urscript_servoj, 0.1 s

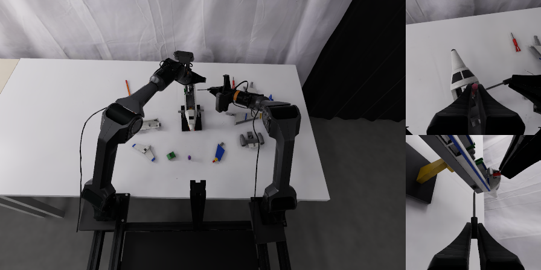R joints 0 129 -76 -70 -46 -25, 509 -82 103, 55 76 -35, 50 4 87, 9. L joints -32 126 -113 4 45 -19, 513 19 161, 54 -23 -81, -25 -96 10, 8. Camera -191 -29 918, 49 -1 -87, 2 -100 2
servoj([-0.0016, 2.2587, -1.3301, -1.2290, -0.8116, -0.4312]) # right
rq_move(233) # right
servoj([-0.5585, 2.2005, -1.9683, 0.0704, 0.7812, -0.3365]) # left
rq_move(236) # left

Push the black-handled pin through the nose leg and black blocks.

rq_move(255) # right
servoj([-0.5620, 2.2075, -1.9296, 0.0847, 0.7488, -0.3374]) # left
rq_move(255) # left
